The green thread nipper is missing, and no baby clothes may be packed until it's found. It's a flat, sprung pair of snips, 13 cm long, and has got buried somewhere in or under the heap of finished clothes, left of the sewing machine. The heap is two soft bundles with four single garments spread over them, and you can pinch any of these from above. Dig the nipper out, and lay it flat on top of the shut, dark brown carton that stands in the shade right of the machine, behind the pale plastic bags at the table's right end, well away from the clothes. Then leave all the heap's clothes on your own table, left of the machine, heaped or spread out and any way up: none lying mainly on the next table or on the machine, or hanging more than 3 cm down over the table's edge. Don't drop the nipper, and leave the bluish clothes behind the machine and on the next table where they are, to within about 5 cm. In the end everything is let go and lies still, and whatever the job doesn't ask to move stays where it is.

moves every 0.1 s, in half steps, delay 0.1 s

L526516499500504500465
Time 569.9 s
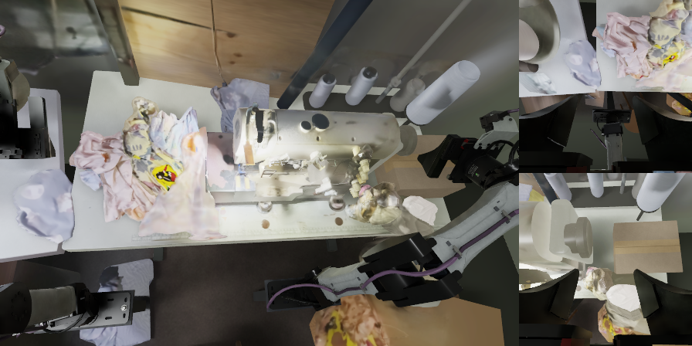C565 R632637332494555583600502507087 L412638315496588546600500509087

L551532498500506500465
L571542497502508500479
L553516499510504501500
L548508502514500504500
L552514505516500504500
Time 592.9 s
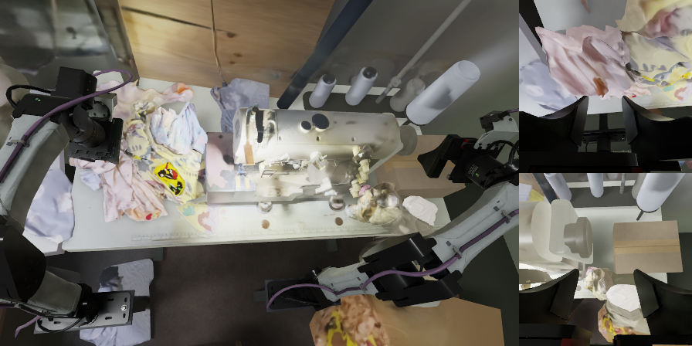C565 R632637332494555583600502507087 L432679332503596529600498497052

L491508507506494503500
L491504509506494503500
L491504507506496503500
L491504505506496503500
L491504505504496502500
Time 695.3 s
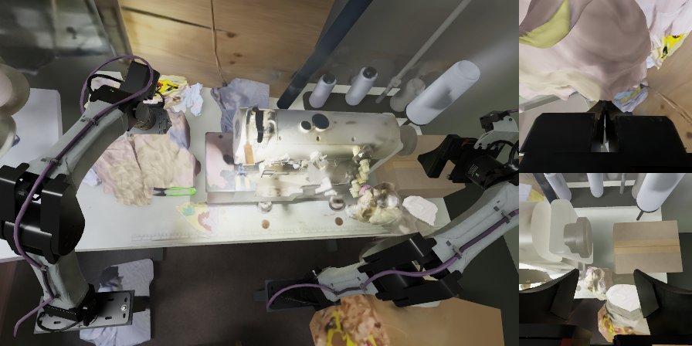C565 R632637332494555583600502507087 L465683363504591541491459591000

L450598465468496516500
L450598467470496516500
L450598465469496518500
L452598466470496516500
L450598465468496516500
L450598465468496516500
L452598466470496516500
L455576470470496516500
L459552475472496517500
L460530479474496515500
L464510481476496513500
L464484483482498514500
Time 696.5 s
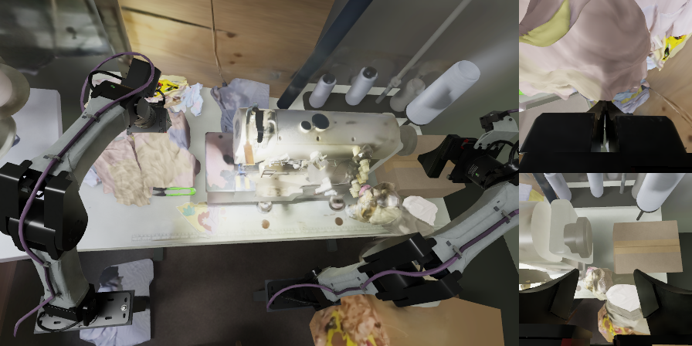C565 R632637332494555583600502507087 L465683364503592538492462592000

L466460486488498513500
L463428477496506512500
L462406467503512508500
L446400451502520512540
L433386439506526515540
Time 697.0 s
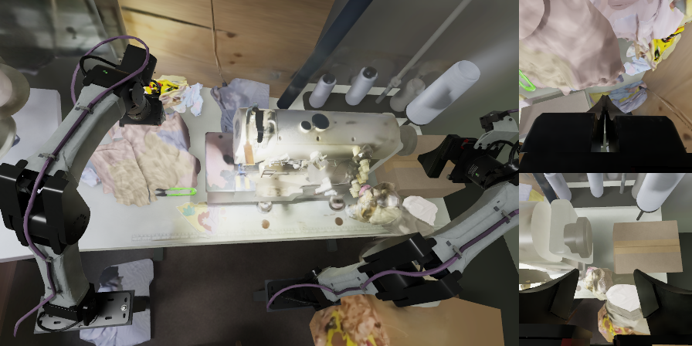C565 R632637332494555583600502507087 L461676363498594535495465594005

L426386432508532517540
L425400428508536519513
L432424429503536521508
L433442427501538522500
L435452425499538522500
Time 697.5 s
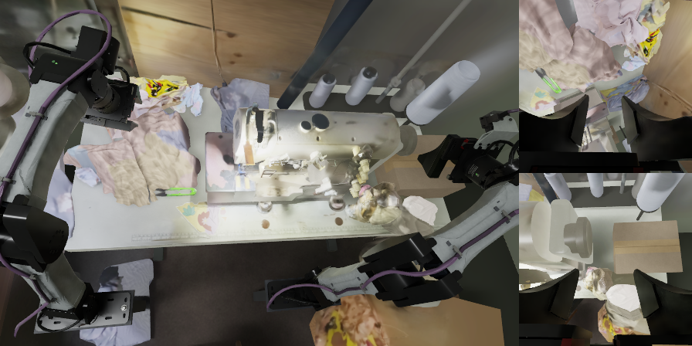C565 R632637332494555583600502507087 L448661355496592540513461591052

L435458425499536522500
L451466439498528516500
L461470445498526514500
L466474449496524512500
L468474450496522512500
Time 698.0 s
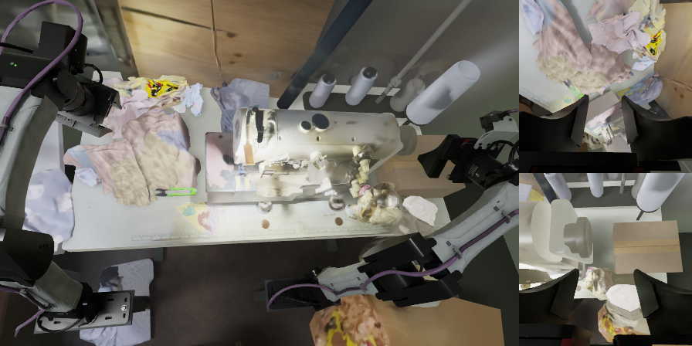C565 R632637332494555583600502507087 L438656347492591540531464588052

L470474452499518510500
L478472455501516508500
L479474459501514506500
L481478461499512504500
L481480461499512504500
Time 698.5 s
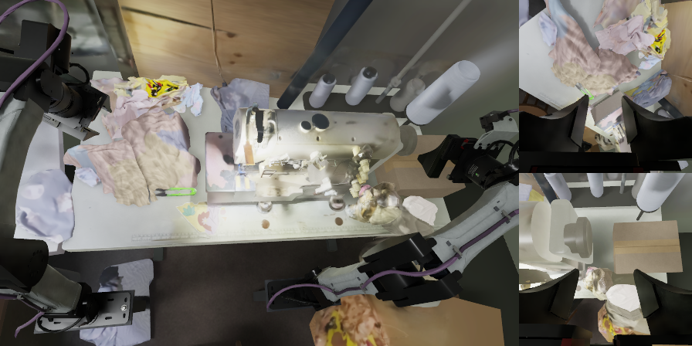C565 R632637332494555583600502507087 L433653343491591541540466585052

L483482462499512504500
L486480464499512504500
L492480467500508502500
L498482471500506500500
L497482473
